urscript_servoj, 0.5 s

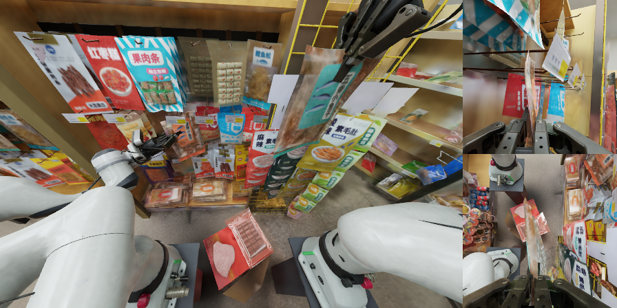R joints 4 -46 9 -110 17 67 -76, 214 -152 1162, -1 17 -99, 100 4 0, 4. L joints -68 -78 108 -143 -41 131 131, 492 292 835, 44 -85 29, -90 -42 12, 10. Camera -61 72 1217, 72 -6 -70, -5 -100 3
servoj([0.0645, -0.7948, 0.1521, -1.9267, 0.2899, 1.1711, -1.3206]) # right
rq_move(243) # right
servoj([-1.1939, -1.3530, 1.8795, -2.4927, -0.7074, 2.2933, 2.2885]) # left
rq_move(225) # left

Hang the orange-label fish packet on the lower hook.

rq_move(255) # right
servoj([-1.2804, -1.2562, 1.9028, -2.3875, -0.6635, 2.0967, 2.0460]) # left
rq_move(228) # left
